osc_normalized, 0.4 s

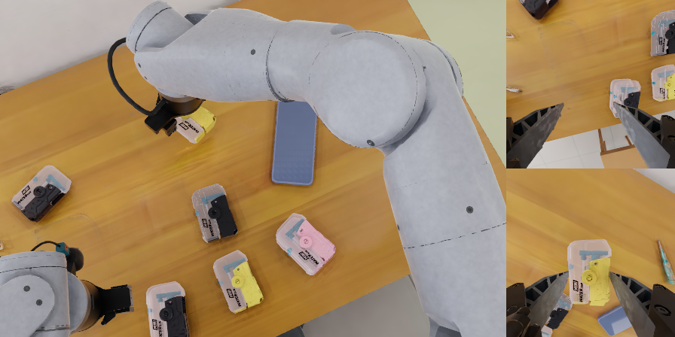R 504 -64 84, 3 2 -100, 43 -90 -1, 58. L 258 177 117, 0 0 -100, -26 -97 0, 78. Camera 143 -25 987, 24 -11 -96, -41 -91 0

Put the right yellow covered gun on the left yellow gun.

[-0.243, 0.027, 0.012, 0.005, -0.005, -0.103, 0.56, 0.000, 0.000, 0.000, 0.000, 0.000, 0.000, -1.00]
